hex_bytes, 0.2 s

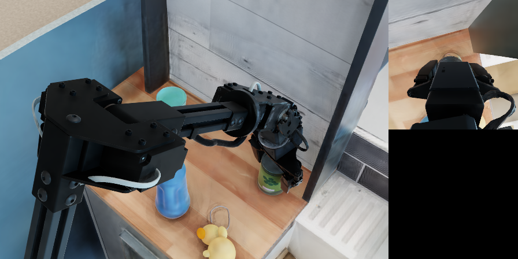R 117 563 388, 17 98 11, 55 0 -84, 51. Camera 610, 0 77 63, 100 0 0

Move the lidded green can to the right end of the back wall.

8537D972382584F7D8002
